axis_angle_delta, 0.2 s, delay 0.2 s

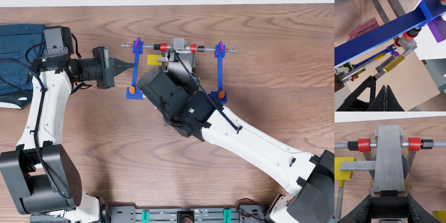R 362 26 227, 81 -5 -59, -6 -100 0, 32. L 387 149 231, 30 -87 -39, 87 8 49, 0. Camera 22 55 891, 33 0 -94, -1 -100 0

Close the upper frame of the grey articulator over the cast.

right position: -0.7 -0.9 -0.3; rotation: -0.12 -0.97 -0.19 5.2; gripper: 2.2
left rotation: -0.07 -1.00 -0.04 0.1
